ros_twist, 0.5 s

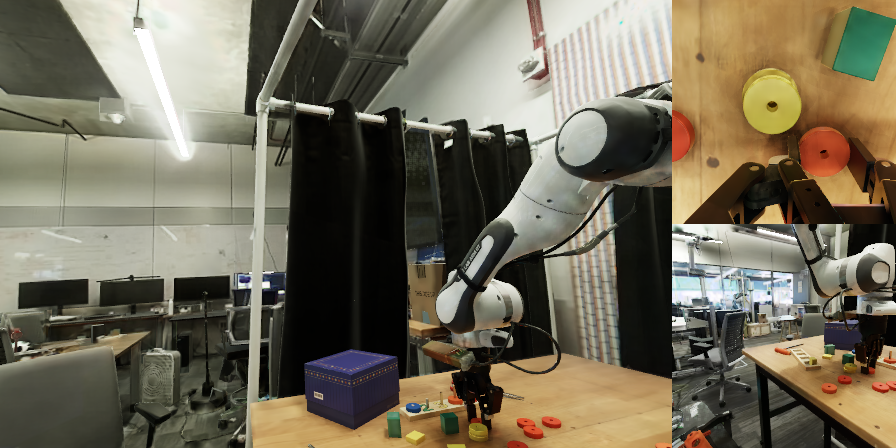R 573 -104 12, 1 1 -100, 100 -5 1, 36. Camera -44 499 369, 91 -40 14, -40 -92 -5

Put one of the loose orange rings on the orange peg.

twist: {linear: {x: 0.043, y: -0.020, z: 0.157}, angular: {x: -0.01, y: 0.00, z: -0.07}}
gripper: {position: 0.000}
